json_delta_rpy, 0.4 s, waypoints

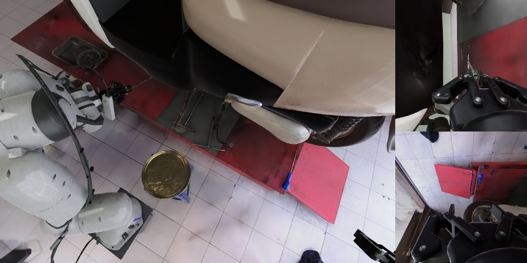R 352 -394 729, 48 0 -88, 2 100 1, 89. L 499 661 489, 90 -21 -38, -39 2 -92, 16. Camera 179 47 1296, 34 20 -92, 52 -86 0

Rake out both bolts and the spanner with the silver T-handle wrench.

{"left": {"position": {"x": 104.6, "y": -18.8, "z": -80.0}, "rotation": {"roll": 0.7, "pitch": -16.3, "yaw": 2.9}, "grip": 0.00}}
